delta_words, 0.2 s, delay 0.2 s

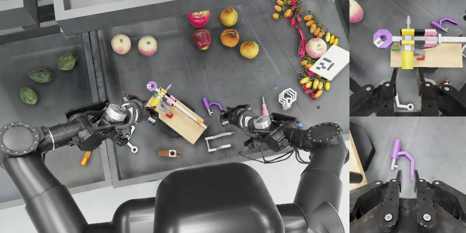R 205 1227 312, -31 85 43, 87 7 49, 22. L -87 1055 286, 30 87 38, 79 0 -62, 31. Camera 1314, 0 97 23, 100 0 0

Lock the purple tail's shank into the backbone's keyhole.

R right 13 down 31 near 7 tipnear 1 cw 1 tipright 1 open 1 L right 1 up 1 tipaway 0 close 1
